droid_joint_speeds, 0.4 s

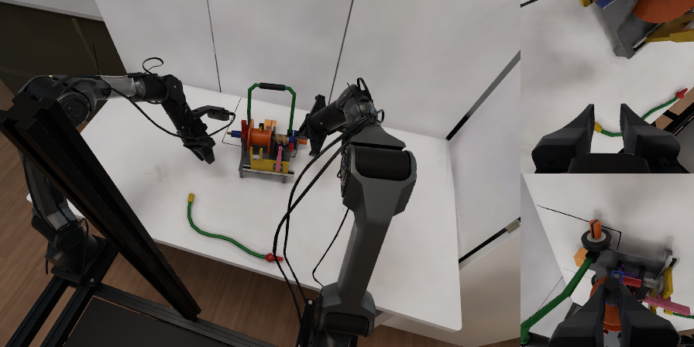R joints 9 115 -86 34 49 68, 446 -140 144, 25 47 -85, -93 -13 -34, 15. L joints -18 112 -75 -28 59 24, 322 103 99, -14 -42 -90, -41 -80 44, 29. Camera -159 -195 799, 55 16 -82, 29 -96 0

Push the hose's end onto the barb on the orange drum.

[0.00, 0.00, 0.00, 0.00, 0.00, 0.00, 1.00, -0.38, -0.14, 0.31, 0.60, -0.18, -1.14, 0.71]
